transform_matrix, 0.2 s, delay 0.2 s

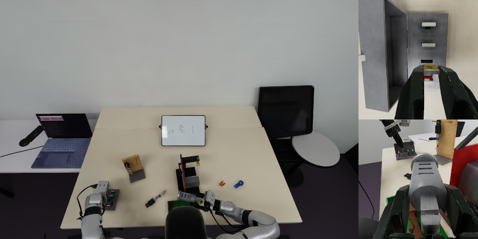R 229 -46 118, 32 94 -7, 94 -33 -3, 36. L 268 377 60, 35 -3 -94, -8 -100 0, 15. Camera -55 12 1009, 67 -2 -75, -5 -100 -2
right matrix: 0.050 0.945 0.324 0.229 0.053 -0.326 0.944 -0.046 0.997 -0.030 -0.066 0.118; gripper: 0.036
left matrix: 0.933 -0.080 0.350 0.268 -0.075 -0.997 -0.030 0.377 0.351 0.001 -0.936 0.060; gripper: 0.015

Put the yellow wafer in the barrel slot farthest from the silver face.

right gripper: 0.000
left matrix: 0.930 -0.081 0.358 0.271 -0.077 -0.997 -0.028 0.377 0.359 -0.001 -0.933 0.062; gripper: 0.000
